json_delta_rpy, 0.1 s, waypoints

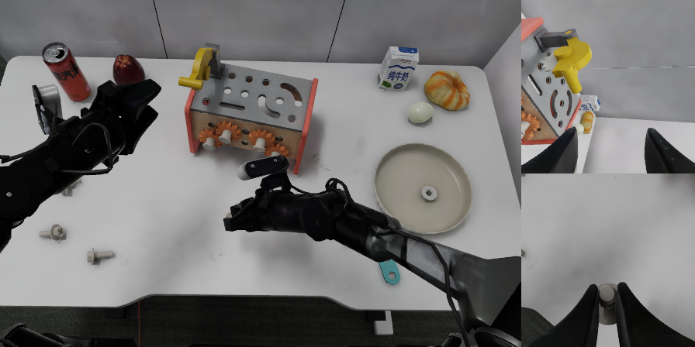R 247 20 143, 28 58 -77, 46 -78 -42, 10. L 324 147 358, 80 -53 -30, 18 -26 95, 44. Camera -2 -5 851, 41 -1 -91, 3 -100 3

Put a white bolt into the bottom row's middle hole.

{"right": {"position": {"x": 0.0, "y": 7.9, "z": 42.7}, "rotation": {"roll": 5.9, "pitch": 9.1, "yaw": -1.5}, "grip": 0.00}, "left": {"position": {"x": -48.4, "y": -8.3, "z": -2.4}, "rotation": {"roll": 4.2, "pitch": -9.2, "yaw": -4.5}}}
